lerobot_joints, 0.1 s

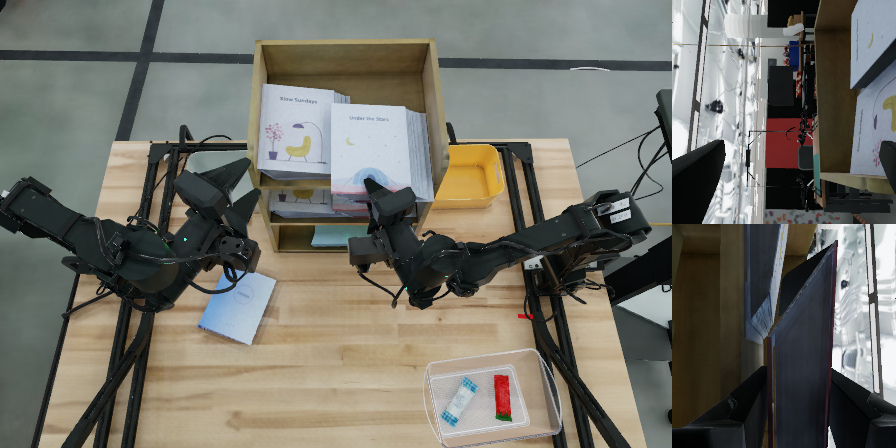R joints 14 96 70 35 79 -99, 66 -42 356, 90 43 3, -3 0 100, 26. L joints -27 77 81 -9 -84 85, 19 138 466, 83 -56 0, -1 0 -100, 79. Camera -304 10 1029, 41 1 -91, 0 -100 -1
{"right_j1.pos": 14.2, "right_j2.pos": 96.0, "right_j3.pos": 69.9, "right_j4.pos": 34.9, "right_j5.pos": 78.9, "right_j6.pos": -99.1, "right_grip.pos": 32, "left_j1.pos": -27.2, "left_j2.pos": 77.0, "left_j3.pos": 80.9, "left_j4.pos": -9.5, "left_j5.pos": -83.6, "left_j6.pos": 84.7, "left_grip.pos": 99}

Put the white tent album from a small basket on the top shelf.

{"right_j1.pos": 14.3, "right_j2.pos": 96.1, "right_j3.pos": 68.4, "right_j4.pos": 36.1, "right_j5.pos": 79.1, "right_j6.pos": -98.8, "right_grip.pos": 0, "left_j1.pos": -27.2, "left_j2.pos": 77.0, "left_j3.pos": 80.9, "left_j4.pos": -9.5, "left_j5.pos": -83.6, "left_j6.pos": 84.7, "left_grip.pos": 100}
